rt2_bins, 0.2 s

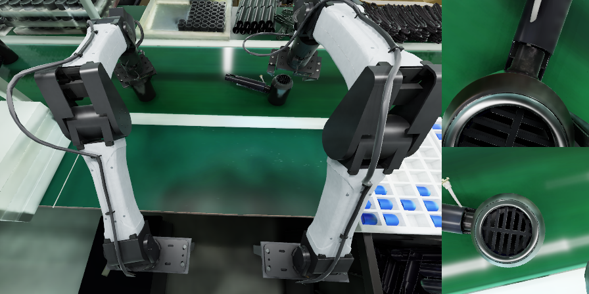R 522 -185 140, 40 -8 -91, -20 -98 0, 98. L 549 335 75, 32 24 -91, 60 -80 0, 74. Camera 38 9 549, 46 3 -89, 4 -100 -1

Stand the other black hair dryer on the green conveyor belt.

0 128 128 128 128 128 128 0 127 127 123 128 131 127 170
